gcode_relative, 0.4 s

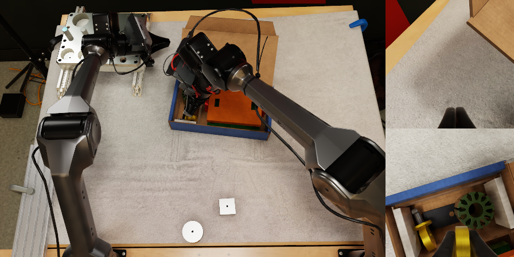R 403 82 109, 24 32 -92, 91 -41 9, 9. L 585 162 78, 34 -83 -44, -92 -38 1, 0. Camera 11 33 853, 37 6 -93, 0 -100 -7

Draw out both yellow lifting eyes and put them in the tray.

T1 G91 G1 X0.0 Y10.2 Z-0.7 A0.2 B1.9 C5.2 S0.0
T2 G91 G1 X-0.3 Y-1.0 Z1.5 A0.0 B-0.2 C-0.1 S0.0
